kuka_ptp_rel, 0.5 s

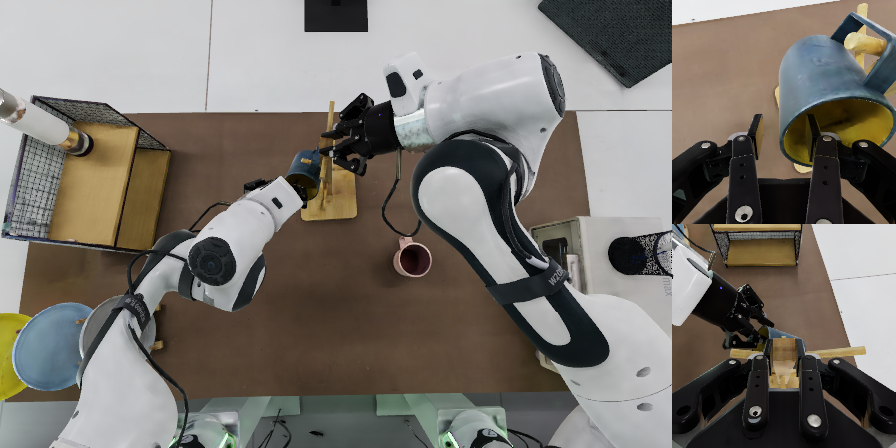R joints 0 36 32 -62 22 118 -64, 708 16 339, 11 70 -71, 99 -14 1, 26. L joints -34 14 9 -115 0 165 -11, 685 114 170, 57 -18 -80, -22 -97 5, 40. Camera 479 12 882, 15 -1 -99, -2 -100 1

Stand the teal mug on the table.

R: PTP_REL {A1 -0.05, A2 0.00, A3 0.06, A4 0.00, A5 0.09, A6 0.08, A7 -0.13}
R: GRIP(0.0)
L: PTP_REL {A1 0.04, A2 -0.06, A3 -0.08, A4 0.21, A5 -0.23, A6 -0.51, A7 0.13}
L: GRIP(0.0)
